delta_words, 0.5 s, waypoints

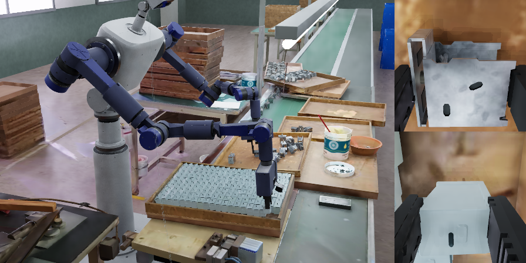R 247 768 1380, 10 99 -3, -33 0 -94, 26. L 287 816 1973, 10 99 -5, -99 10 7, 38. Base. Head 0 58. Camera 876, 0 34 94, 100 0 0

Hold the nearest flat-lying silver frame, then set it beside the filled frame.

R left 25 up 45 away 74 tipaway 2 ccw 9 tipright 11 close 26 L left 4 up 35 away 1 close 38 B500500500
